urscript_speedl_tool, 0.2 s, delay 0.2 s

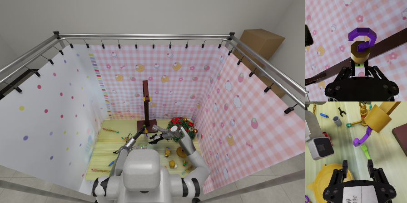R -6 1015 490, -81 59 0, 16 21 96, 41. L -67 927 567, 61 -11 79, -40 81 42, 16. Camera 1173, 1 72 69, 100 -1 0

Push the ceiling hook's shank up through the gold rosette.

speedl(in_tool([0.009, 0.019, -0.143, 0.04, 0.15, 0.71]), a=5) # right
rq_move(102) # right
speedl(in_tool([0.000, 0.000, 0.000, 0.00, 0.00, 0.00]), a=5) # left
rq_move(255) # left
